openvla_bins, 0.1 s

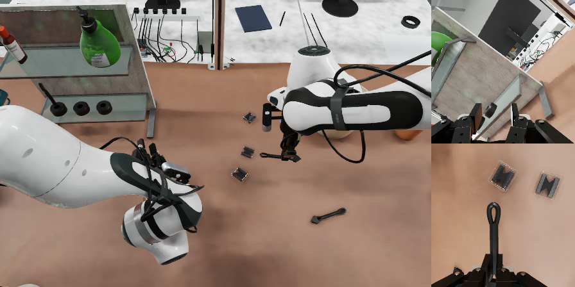R 219 39 856, -1 70 72, 12 -71 69, 11. L -213 4 836, -32 -78 54, 58 30 76, 43. Camera 887, 1 -53 -85

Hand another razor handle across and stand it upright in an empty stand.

118 126 125 126 126 127 0 139 132 125 127 123 136 121
